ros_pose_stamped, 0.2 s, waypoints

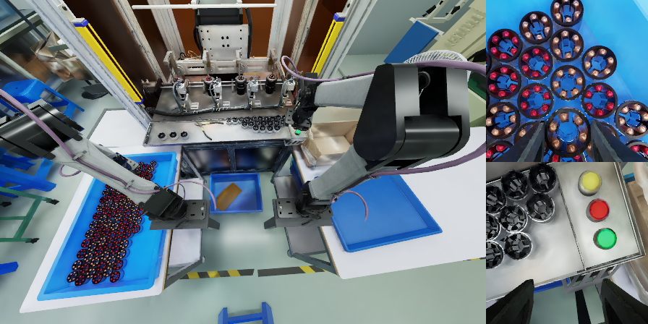R 359 -244 92, 40 -10 -91, -24 -97 0, 52. L 209 578 -73, 23 48 -84, 90 -44 -1, 34. Camera -87 0 565, 47 -1 -88, -2 -100 1
right_pose: {position: {x: 0.3593, y: -0.2441, z: 0.0925}, orientation: {x: 0.971, y: -0.118, z: 0.209, w: 0.024}}
right_gripper: {position: 0.0518}
left_pose: {position: {x: 0.2092, y: 0.5778, z: -0.0731}, orientation: {x: -0.816, y: -0.506, z: -0.235, w: 0.151}}
left_gripper: {position: 0.0337}

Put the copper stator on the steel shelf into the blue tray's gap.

right_pose: {position: {x: 0.3592, y: -0.2441, z: 0.0923}, orientation: {x: 0.971, y: -0.118, z: 0.208, w: 0.024}}
right_gripper: {position: 0.0521}
left_pose: {position: {x: 0.2103, y: 0.5807, z: -0.0805}, orientation: {x: -0.815, y: -0.506, z: -0.239, w: 0.153}}
left_gripper: {position: 0.0283}
